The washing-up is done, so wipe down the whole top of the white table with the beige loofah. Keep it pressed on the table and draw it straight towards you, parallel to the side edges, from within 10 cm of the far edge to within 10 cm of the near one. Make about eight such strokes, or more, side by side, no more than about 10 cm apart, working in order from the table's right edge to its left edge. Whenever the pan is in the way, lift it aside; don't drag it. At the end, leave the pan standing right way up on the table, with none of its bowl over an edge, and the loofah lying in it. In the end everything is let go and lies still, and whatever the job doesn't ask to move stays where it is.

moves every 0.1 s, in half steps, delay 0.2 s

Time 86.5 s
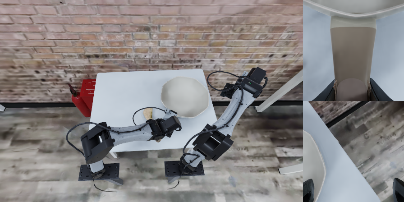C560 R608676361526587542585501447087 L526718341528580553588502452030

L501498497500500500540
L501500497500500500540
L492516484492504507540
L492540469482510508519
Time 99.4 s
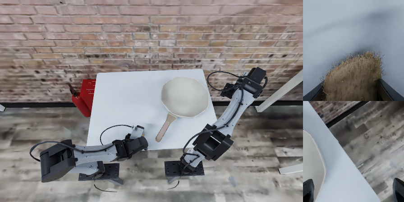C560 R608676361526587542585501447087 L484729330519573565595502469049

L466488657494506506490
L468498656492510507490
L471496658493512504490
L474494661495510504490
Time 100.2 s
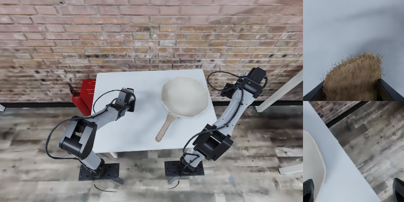C560 R608676361526587542585501447087 L467723383511577563598501482049

L473506670496504501490
L476510673496504501490
L486516671
L494520671
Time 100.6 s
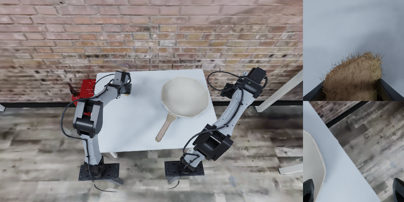C560 R608676361526587542585501447087 L460723412509579561599501484049

L501522641
L502522613
L505516564
L507510533
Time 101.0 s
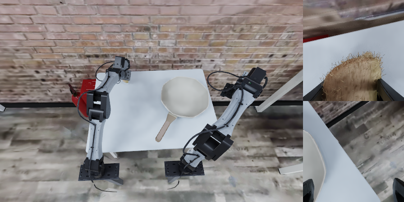C560 R608676361526587542585501447087 L457725439509580559599501483049

L505508509
L506510504
L505516503
L505516503
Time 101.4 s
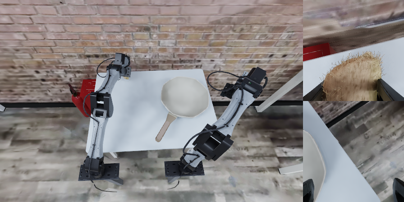C560 R608676361526587542585501447087 L458725444510579561598501482049

L504516501
L504514499
L504508499
hold
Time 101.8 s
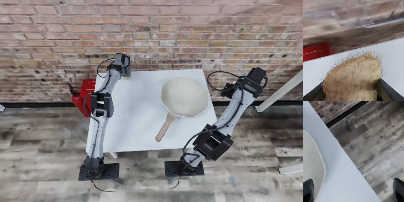C560 R608676361526587542585501447087 L458726445510579560598501482049

hold
hold
hold
hold
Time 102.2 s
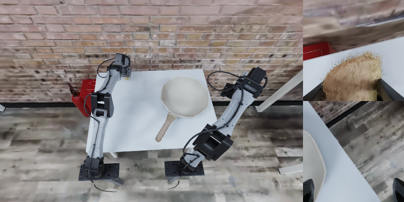C560 R608676361526587542585501447087 L458727445510579560598501482049

hold
L500520500
L500538500
L499560498
L498578488494498500490
L498574488494498500490
L497572486494498500490
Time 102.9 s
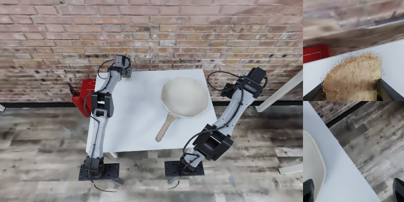C560 R608676361526587542585501447087 L458730446510578562598501482049

L497558465494498500490
L497558435490498501490
L497554398486498503490
L500556369480498503490
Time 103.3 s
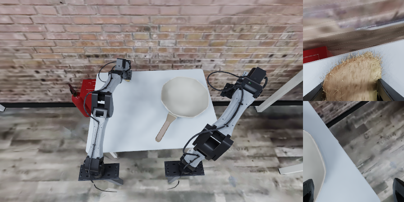C560 R608676361526587542585501447087 L458734447511574566598501482049

L506556344478498503490
L508556330480498503490
L510554317480498504490
L509554307480498504490
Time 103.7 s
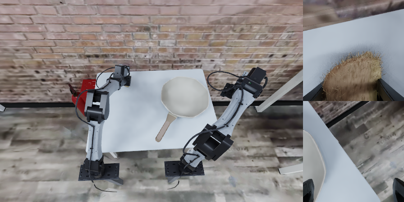C560 R608676361526587542585501447087 L458734432512573567598500482049

L506552304480498504490
L503550303480496504490
L501550303480496504490
L499548304482496504490
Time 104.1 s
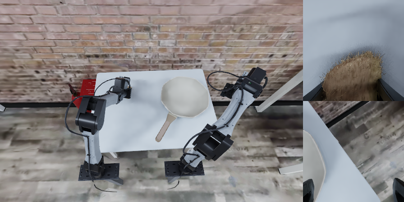C560 R608676361526587542585501447087 L460734407513574567598500481049

L497548303482494504490
L495546303482494504490
L491546305483494506490
L489546305485494505490
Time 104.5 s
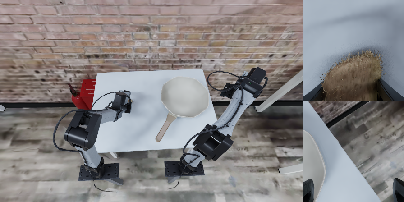C560 R608676361526587542585501447087 L463734381513574566598500480049

L487544310487492504490
L482542314487490504490
L475542333487490504490
L471542351489488506490
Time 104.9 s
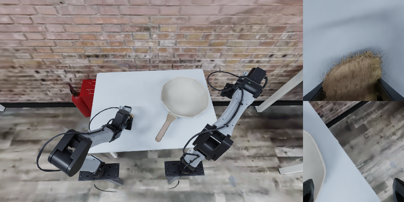C560 R608676361526587542585501447087 L466734354515575565598500478049

L469542376489486506490
L467542389491486505490
L464498425492486503490
L462454456494486502490
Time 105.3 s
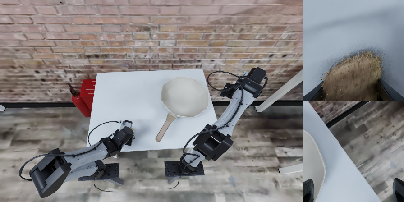C560 R608676361526587542585501447087 L468735331514576563597501477049

L468432524497486499490
L484418584506490492490
L473440632504494494490
L461472648500502500490
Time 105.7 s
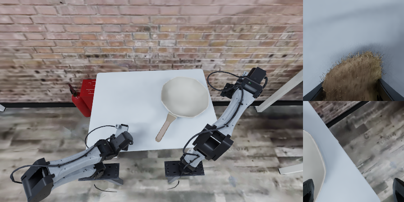C560 R608676361526587542585501447087 L462729328508580559599502484049

L456496650495508504490
L458500649495512504490
L462490656498510501490
L461488661500508500490
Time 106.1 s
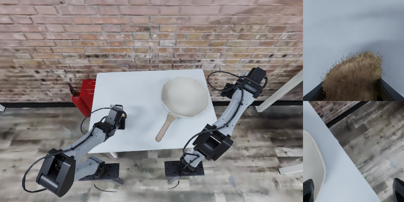C560 R608676361526587542585501447087 L454724354503581558600501494049

L458486662502504499490
L454484663502502499490
L454486663502500499490
L453490661502498499490
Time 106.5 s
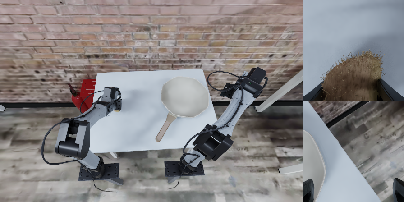C560 R608676361526587542585501447087 L446724382502583556600501495049

L459496661
L463498665502498499490
L473502665
L480506665506498500490
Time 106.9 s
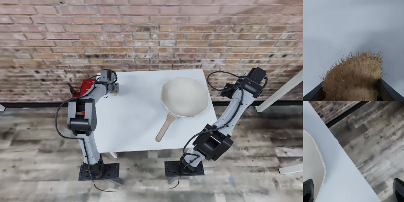C560 R608676361526587542585501447087 L438725411501584555600500497049

L487506635508500499490
L488506609506500500490
L491498560
L492490532509500501490
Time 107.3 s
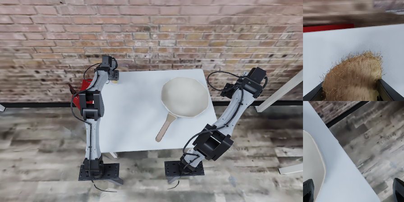C560 R608676361526587542585501447087 L436728438501584554600500498049

L492488507
L491486505
L491486503
L492486503
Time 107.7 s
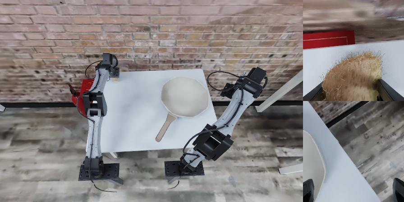C560 R608676361526587542585501447087 L436729443501583555600501497049

L492488503
L494488500
L497490499
L499490498
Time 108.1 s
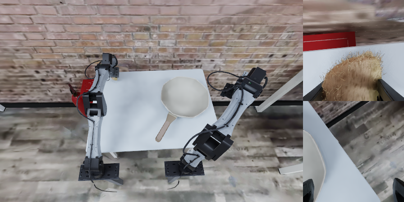C560 R608676361526587542585501447087 L435729443501583556600501497049

L499488498
L500486500
L500486500
L500486500
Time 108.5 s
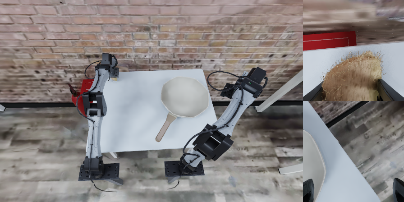C560 R608676361526587542585501447087 L435729443501583556600501497049

L500488500
L500492500
hold
hold
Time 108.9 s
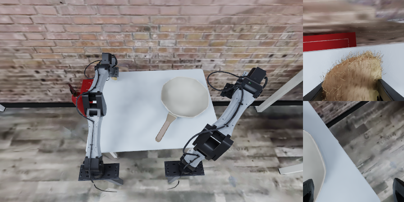C560 R608676361526587542585501447087 L435727443501582557600501497049

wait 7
L500522500
L500542500
L499558496
L500562494
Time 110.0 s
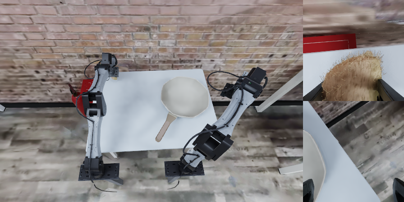C560 R608676361526587542585501447087 L435729444501582558600501497049

L501554496
L501554496
L502554468494500500490
L503556440489498499490
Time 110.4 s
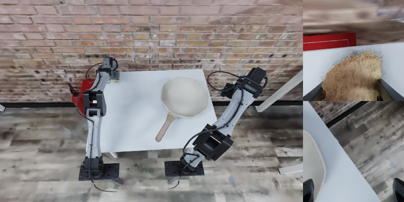C560 R608676361526587542585501447087 L435735445501580559600501497049

L504554399483498499490
L505554376481498500490
L507556352481500500490
L509556339481500500490
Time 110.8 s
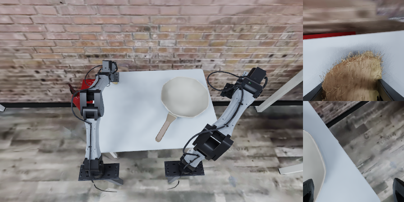C560 R608676361526587542585501447087 L435734437501578562600501497049

L510556328478498499490
L513554325479498501490
L515550326481498500490
L517550325481500500490
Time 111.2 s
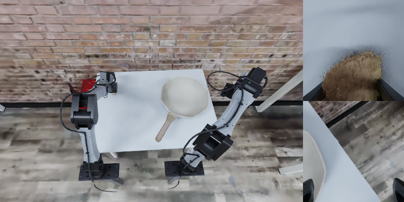C560 R608676361526587542585501447087 L435734414501579561600501498049

L517548325481500500490
L515548326481498500490
L513548327481498500490
L511546325481498500490
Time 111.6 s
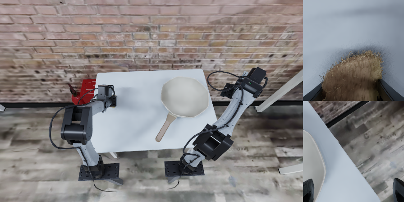C560 R608676361526587542585501447087 L437734388502580560600500497049

L510546324481498500490
L510546324481496500490
L510542334482496502490
L506542342480496503490
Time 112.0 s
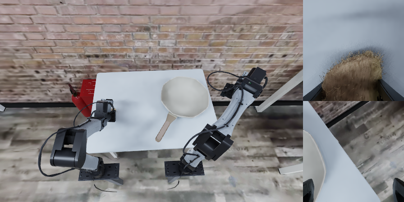C560 R608676361526587542585501447087 L438734363502580560600500496049

L503542364482496502490
L498542382482494502490
L498542399482494502490
L497540408482494502490
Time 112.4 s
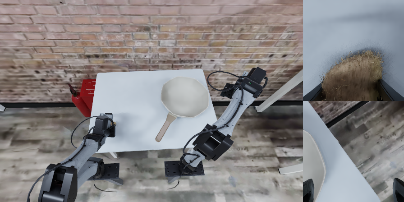C560 R608676361526587542585501447087 L441735342503581559600500495049

L495538417484494501490
L495538422484494503490
L493494443484494503490
L492452463484494503490
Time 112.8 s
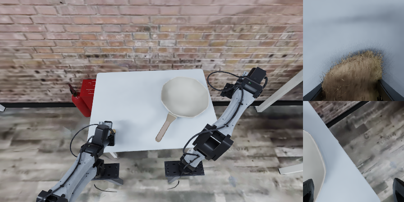C560 R608676361526587542585501447087 L441735330504581558600499495049

L487428523490494501490
L486416585
L473442632502496499490
L464474651498500501490
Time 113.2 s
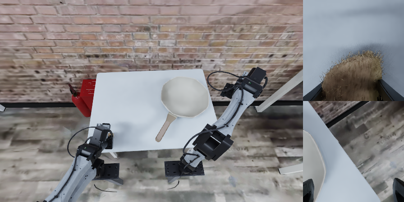C560 R608676361526587542585501447087 L439728327500585553600500500049

L460494657496502501490
L459498661498504501490
L458494668502502499490
L457494673502500499490
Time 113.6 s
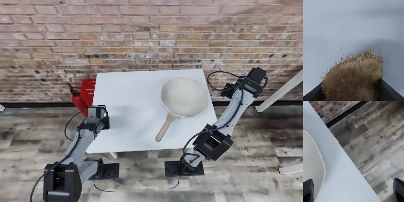C560 R608676361526587542585501447087 L431724352495585553600501507049

L455498673501498497490
L453500674503496497490
L454502676504496499490
L456508675504496499490
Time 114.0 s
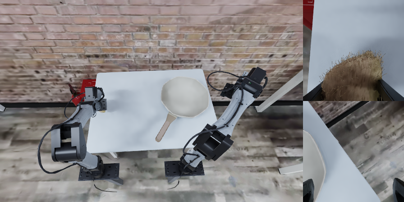C560 R608676361526587542585501447087 L423723380494584554600502509049

L462516675
L466524674499496498490
L476532673
L484538670
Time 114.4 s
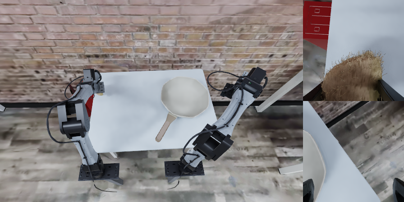C560 R608676361526587542585501447087 L415721409492582556599502512049

L491540642
L497540617
L501536567
L503530535
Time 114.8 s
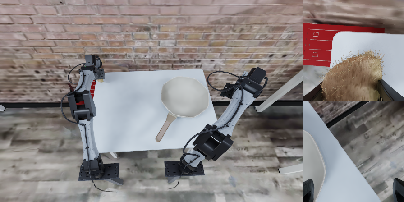C560 R608676361526587542585501447087 L411723436492583555599502512049

L505530509
L506528506
L508534504
L506534504
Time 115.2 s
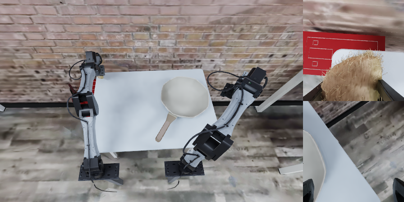C560 R608676361526587542585501447087 L410723442491582557599502513049

L507536502
L506528500
L506512500
L505496503
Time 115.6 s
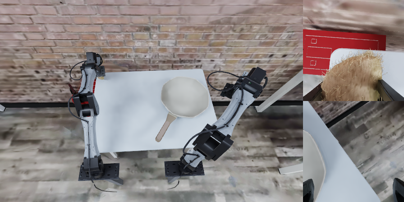C560 R608676361526587542585501447087 L410727442492583556599501514049

L505492503
L503492501
L501494502
L500496500
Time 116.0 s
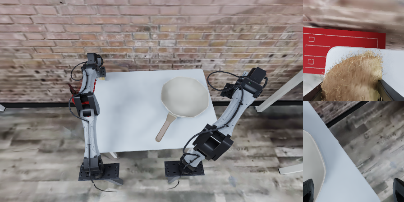C560 R608676361526587542585501447087 L411728442492583555599501513049

L500496500
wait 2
L500516500
L500536500
L500556494
L501560489
L501548491
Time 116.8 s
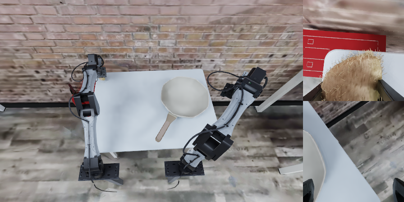C560 R608676361526587542585501447087 L411733443492582556599501513049

L501548489
L502550461493500498490
L503552434491500499490
L507552394485500499490
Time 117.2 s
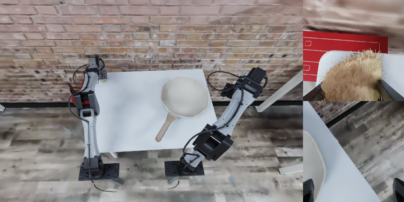C560 R608676361526587542585501447087 L411735445491579560599501513049

L506552367480500498490
L505552344478500497490
L504552330478500497490
L504552319478500497490
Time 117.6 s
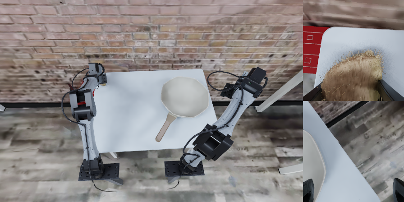C560 R608676361526587542585501447087 L412735433491577563599501513049

L503552313478500497490
L500550312478500497490
L500548312480500496490
L500548312480502498490
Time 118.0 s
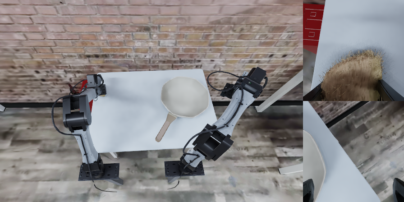C560 R608676361526587542585501447087 L415734409491579561599501514049

L502546312480502498490
L504546311480502498490
L506544312482502496490
L508544311482502496490
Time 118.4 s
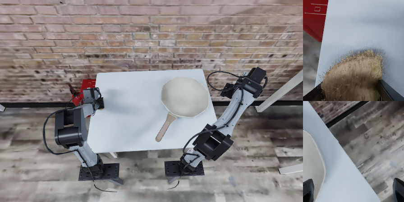C560 R608676361526587542585501447087 L415735383491579560599501514049

L509544313482504498490
L510540324482504498490
L512540329482504498490
L513540352484504497490
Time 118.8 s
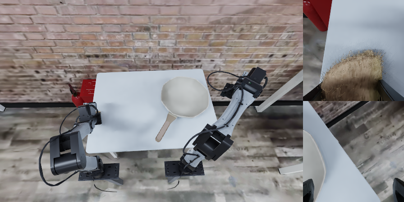C560 R608676361526587542585501447087 L415735357490580559599501515049

L514540373486506496490
L515540394486506496490
L516540404486506496490
L517540414486506496490
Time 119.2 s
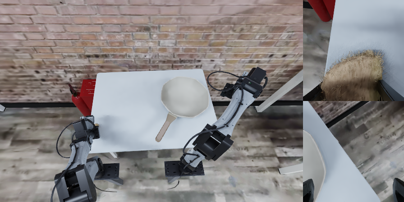C560 R608676361526587542585501447087 L415735337489581558599501516049

L516536421488506496490
L516494442488506496490
L515450463490508495490
L553418506497518497490
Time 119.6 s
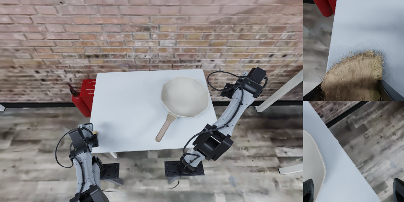C560 R608676361526587542585501447087 L416735326489582556599502516049

L581396547509526501490
L613382567513526500490
L619382565509516497490
L624392566507510496490
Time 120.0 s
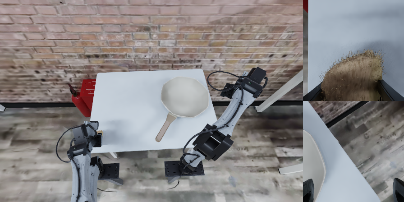C560 R608676361526587542585501447087 L429723327501584555600500497049

L628400567507510496490
L643424566508512497490
L656438568511516496490
L665454565511520496490
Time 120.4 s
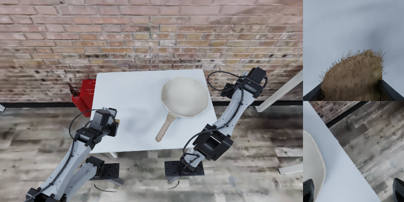C560 R608676361526587542585501447087 L454706338515582555597498476049

L668460561509522497490
L674460564511526496490
L677462563511530496490
L674466566512532498490
